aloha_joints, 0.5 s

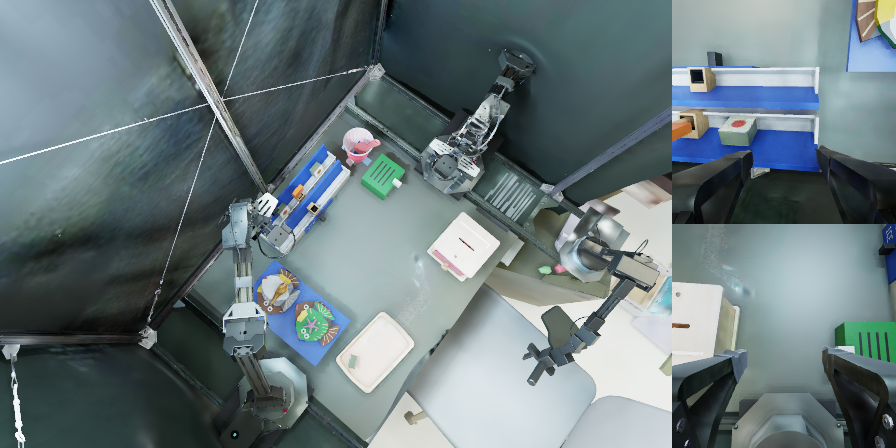R joints 5 -66 50 -3 70 6, -5 -307 229, -1 57 -82, 100 0 -1, 61. L joints 44 27 -25 -9 86 134, 325 85 169, -8 -13 -99, 0 99 -13, 56. Camera -40 195 1511, 14 -17 -97, -78 -62 -1
[0.771, 0.475, -0.443, -0.149, 1.495, 2.335, 0.92, 0.080, -1.159, 0.880, -0.051, 1.229, 0.106, 1.00]

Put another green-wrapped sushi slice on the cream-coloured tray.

[0.696, 0.657, -0.728, -0.146, 1.567, 2.247, 0.93, 0.080, -1.159, 0.880, -0.051, 1.229, 0.106, 1.00]
